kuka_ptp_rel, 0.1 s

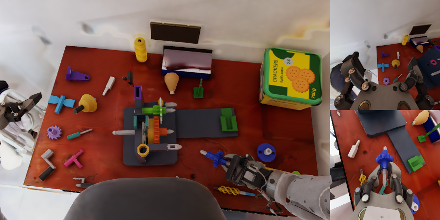R joints 69 -65 -119 -138 -12 7 -49, 299 -215 70, 46 67 -58, 88 -43 19, 19. L joints 71 -61 -122 -132 35 -10 -76, 452 348 294, 93 -24 -27, -26 -97 -3, 121. Camera 167 -24 852, 37 0 -93, 0 -100 0

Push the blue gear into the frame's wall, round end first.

R: PTP_REL {A1 0.14, A2 -0.74, A3 2.36, A4 1.38, A5 0.26, A6 -0.15, A7 0.56}
R: GRIP(0.0)
